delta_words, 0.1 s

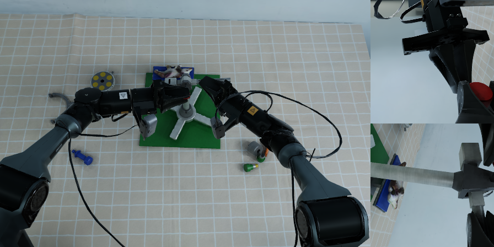R 54 711 418, -72 10 69, -16 -99 -2, 11. L -3 703 377, 96 17 20, -17 98 0, 23. Camera 927, 0 92 40, 100 0 0

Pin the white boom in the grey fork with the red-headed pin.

R left 1 down 1 open 15 L left 1 up 1 away 5 tipaway 0 close 23
